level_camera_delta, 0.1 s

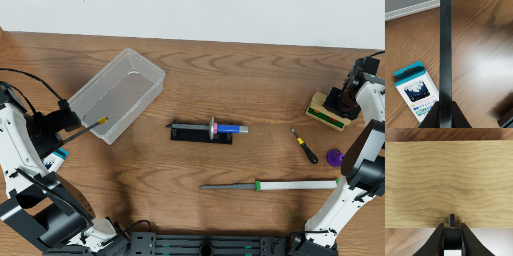R 484 853 447, 13 97 23, 86 0 -51, 14. L -349 731 276, 10 99 10, 62 2 -79, 10. Camera 933, 1 91 41, 100 -2 0

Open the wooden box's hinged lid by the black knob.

R503496506499500501494 L538461516515513500490
